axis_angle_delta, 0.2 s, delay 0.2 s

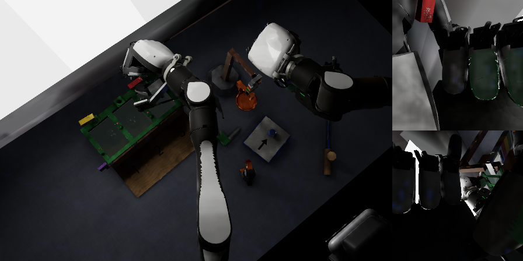R 450 -204 227, 0 0 -100, -100 -1 0, 70, tips 26 121 72, 30 27 78, 19 75 5, 35 73 -7, 50 72 -24. L 657 54 105, 18 14 -97, 98 -15 16, 11, tips 39 -97 64, 37 -60 66, 19 -76 8, 34 -74 -5, 46 -74 -24. Camera 274 178 1218, 17 -14 -97, -62 -78 0

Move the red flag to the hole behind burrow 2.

right gripper: 7.5; thumb: 0.0 -0.1 0.0; index: 0.0 0.1 0.0
left position: -0.1 0.1 1.6; rotation: -0.53 0.69 0.50 0.3; gripper: 0.0; index: 0.0 0.0 0.0
